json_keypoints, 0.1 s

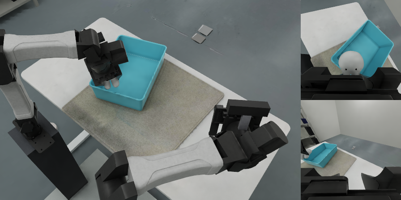R 401 -311 258, 73 61 -32, 64 -77 -1, 73. L 306 113 158, 37 36 -85, 88 -43 21, 49. Camera -45 -425 932, 41 40 -82, 69 -72 0
{"right": {"points": [313.7, -383.6, 295.8, 371.4, -274.7, 258.4, 430.9, -346.7, 257.1]}, "left": {"points": [260.6, 69.5, 260.4, 335.9, 97.9, 165.0, 275.3, 127.4, 150.8]}}

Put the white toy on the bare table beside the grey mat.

{"right": {"points": [313.8, -383.5, 296.1, 371.4, -274.5, 258.6, 430.8, -346.5, 257.2]}, "left": {"points": [262.9, 111.0, 272.8, 317.6, 152.4, 173.4, 293.2, 160.1, 166.7]}}
